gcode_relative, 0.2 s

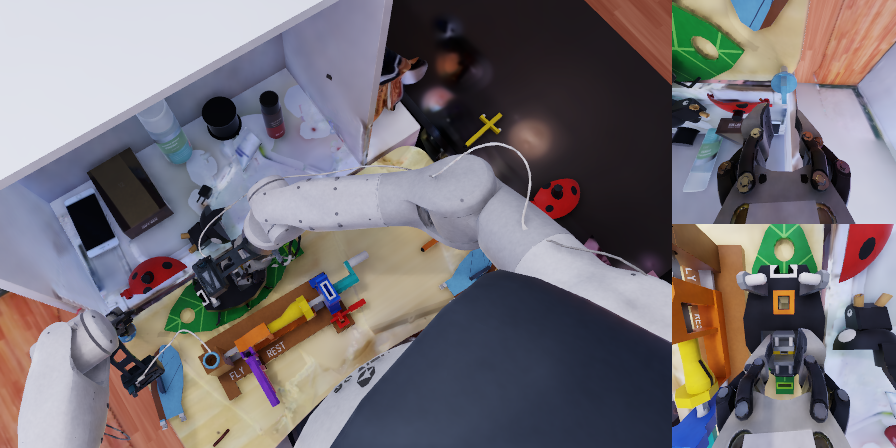R 437 66 56, 1 49 -87, 100 -2 0, 29. L 473 316 85, 27 1 -96, -6 100 -1, 30. Camera 131 39 1150, 25 -17 -95, -57 -82 0

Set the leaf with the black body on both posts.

T1 G91 G1 X0.1 Y-0.3 Z19.1 A0.0 B0.0 C0.0 S0.0
T2 G91 G1 X0.0 Y0.0 Z0.0 A0.0 B0.0 C0.0 S31.1
